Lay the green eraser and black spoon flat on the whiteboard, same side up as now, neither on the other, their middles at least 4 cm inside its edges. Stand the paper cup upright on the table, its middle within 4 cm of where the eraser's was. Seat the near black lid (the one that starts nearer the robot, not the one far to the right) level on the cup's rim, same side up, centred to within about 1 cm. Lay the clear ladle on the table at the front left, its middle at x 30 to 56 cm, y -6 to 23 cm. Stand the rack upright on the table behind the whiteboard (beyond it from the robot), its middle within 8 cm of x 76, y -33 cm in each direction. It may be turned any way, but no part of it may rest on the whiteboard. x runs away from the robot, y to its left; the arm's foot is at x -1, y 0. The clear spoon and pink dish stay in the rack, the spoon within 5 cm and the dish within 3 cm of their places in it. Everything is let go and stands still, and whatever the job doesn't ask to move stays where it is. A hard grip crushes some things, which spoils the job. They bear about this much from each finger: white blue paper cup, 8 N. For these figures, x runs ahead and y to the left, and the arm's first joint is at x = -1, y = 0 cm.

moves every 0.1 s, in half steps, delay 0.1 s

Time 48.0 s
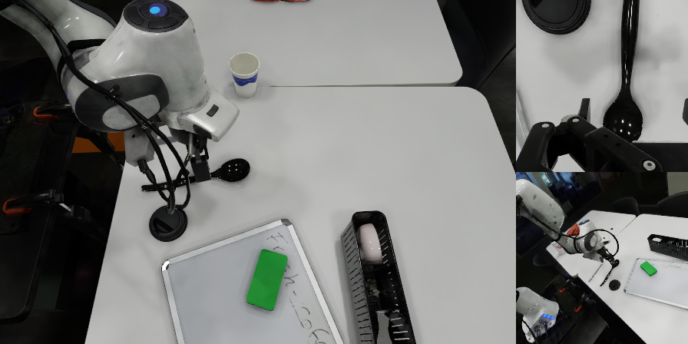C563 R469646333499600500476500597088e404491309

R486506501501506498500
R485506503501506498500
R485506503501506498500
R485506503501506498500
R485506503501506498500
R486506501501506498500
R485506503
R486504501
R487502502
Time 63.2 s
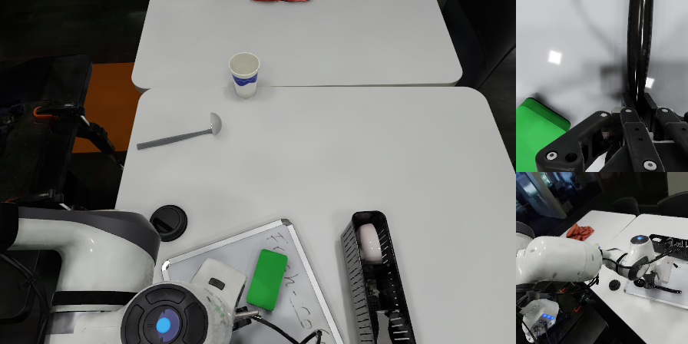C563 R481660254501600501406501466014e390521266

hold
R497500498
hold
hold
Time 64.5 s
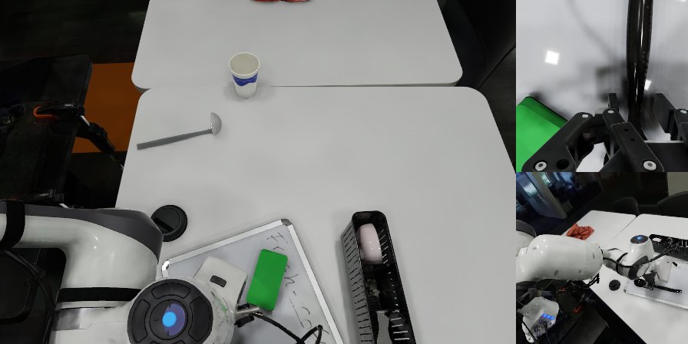C563 R481661254500600500406500465040e391520267

R498496499
R498496499
R498496499
R498496499
R498496499
R500470500
R500446500
R499410511
R495382525
R484374569501502498500
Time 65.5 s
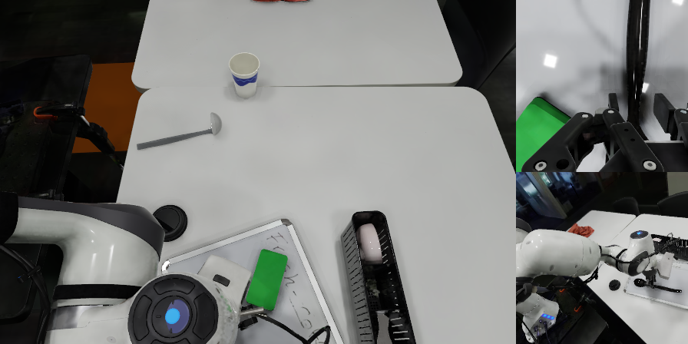C563 R482654253500600498407499465040e391517268

R472374603499500497500
R460394645497502498540
R454412671494502499540
R452432687493504496540
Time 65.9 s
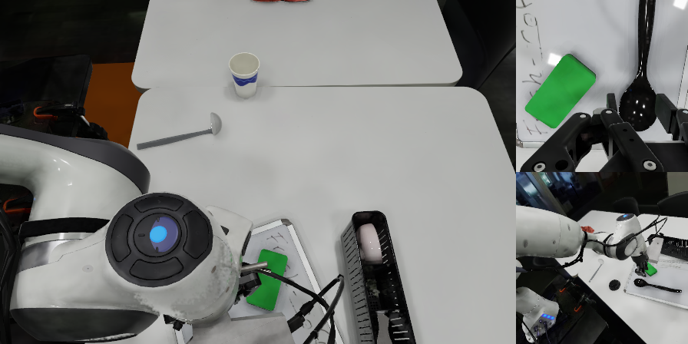C563 R483638267501600497407500463047e388503274

R455446690491504495536
R457456687490504494527e504410608
R460462682488504493519e506420611
R464468679488504493510
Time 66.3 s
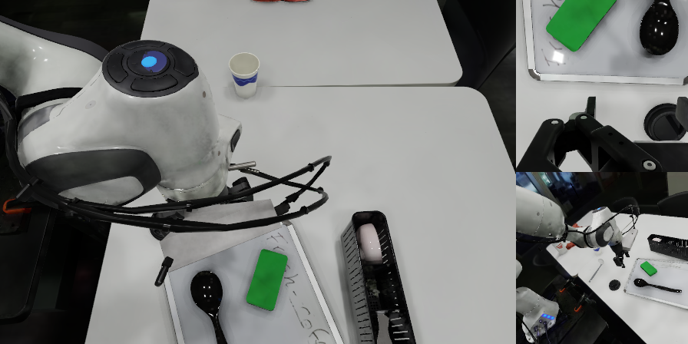C563 R480630296502600493407499462082e389491287

R465472677487504490500
R467478677487504490500
R470482676490504490500
R473486675490504490500
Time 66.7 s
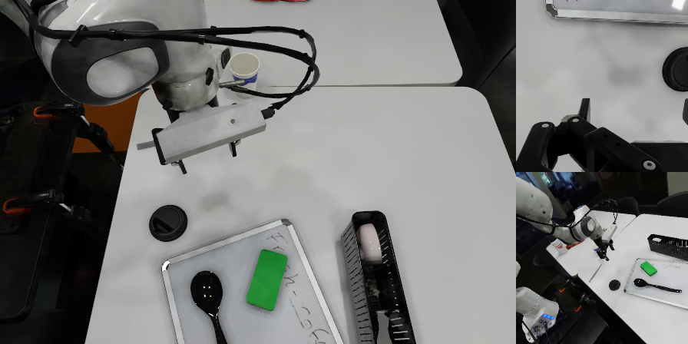C563 R477627325504599487408499462088e392484302

R474488673489504491500
R476490673486504492500
R479492672484502491500e532502589
R487492674481502489500e542512592
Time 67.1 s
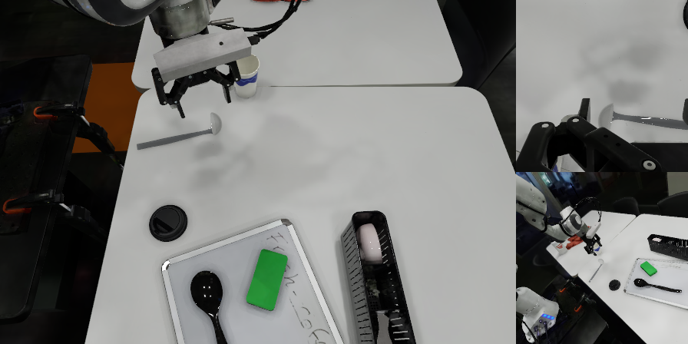C563 R473625353508598481408500461088e397483315

R496496674481502489500
R502502676479504488500
R508514677477504487500
R515528674473504487500
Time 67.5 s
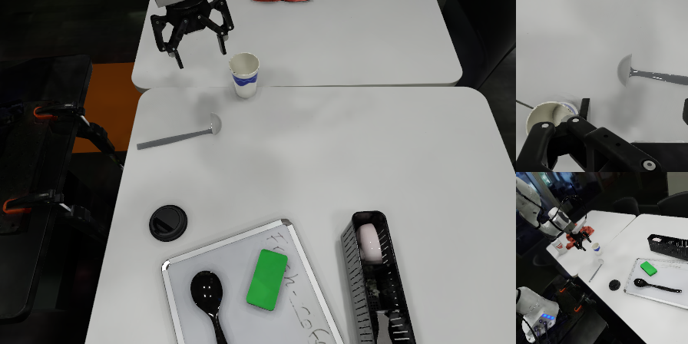C563 R471622381515594470409501459088e402485331

R521538670467502486500
R536554653457502483500
R546566638448502478500
R555582607447502477500e538676685
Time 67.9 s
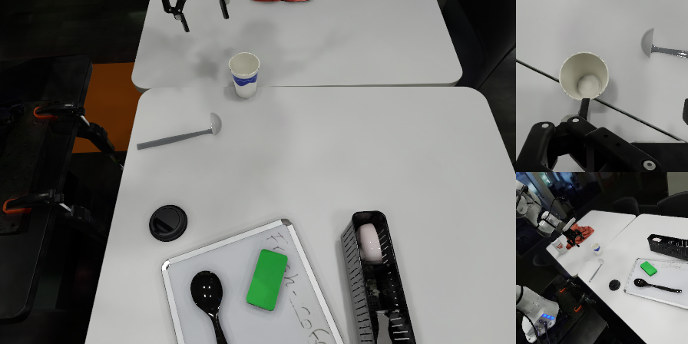C563 R472622405525584452410501456088e409496351

R558592581450504479500
R555590538464506487500
R550580505479508493500
R544564483490508497500
